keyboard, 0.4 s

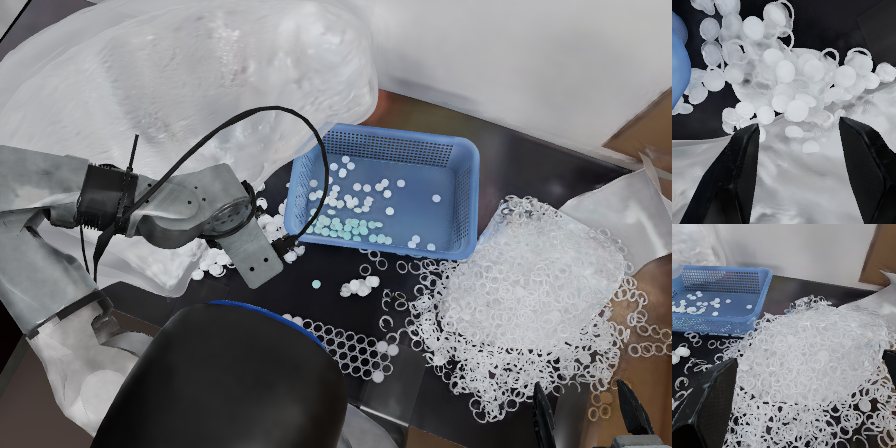R 263 573 10, -2 28 96, 100 1 2, 82. L -137 655 219, -9 99 11, -82 -1 -57, 42. Camera 753, 0 94 33, 100 0 0

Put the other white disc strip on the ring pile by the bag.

L> d29 r1 s10 e15 x1
